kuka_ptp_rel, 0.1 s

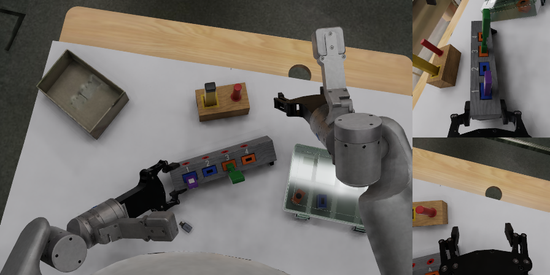R joints 8 21 -25 -112 57 68 -39, 445 -107 141, 56 19 -81, 32 -95 0, 71. L joints 40 11 1 -107 40 -20 -31, 266 103 47, 63 -59 -50, -77 -40 -50, 44. Camera 134 17 944, 24 4 -97, 18 -98 0

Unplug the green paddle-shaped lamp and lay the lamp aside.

R: PTP_REL {A1 4.67, A2 3.32, A3 -6.37, A4 -0.89, A5 12.83, A6 -5.29, A7 -10.21}
L: PTP_REL {A1 -0.21, A2 -0.02, A3 0.07, A4 0.31, A5 0.15, A6 -0.03, A7 0.12}
L: GRIP(0.0)
